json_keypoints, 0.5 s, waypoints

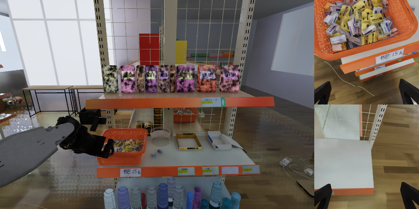R 606 -294 -441, 80 -10 -59, -1 -99 15, 89. L 662 277 155, 64 -18 -75, -28 -96 0, 89. Base. Camera 142 61 516, 95 0 -31, 0 -100 0
{"right": {"points": [509.9, -282.1, -370.3, 606.9, -240.0, -449.0, 606.0, -347.9, -432.2]}, "left": {"points": [585.5, 299.1, 245.2, 646.9, 224.6, 155.3, 677.1, 329.8, 155.3]}, "base": [0.0, 0.0, 0.000]}

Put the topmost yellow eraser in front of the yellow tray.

{"right": {"points": [509.8, -282.1, -370.5, 606.9, -240.0, -449.0, 605.9, -347.9, -432.3]}, "left": {"points": [585.6, 299.1, 245.2, 647.0, 224.7, 155.3, 677.2, 329.9, 155.4]}, "base": [12.4, -2.2, 0.001]}
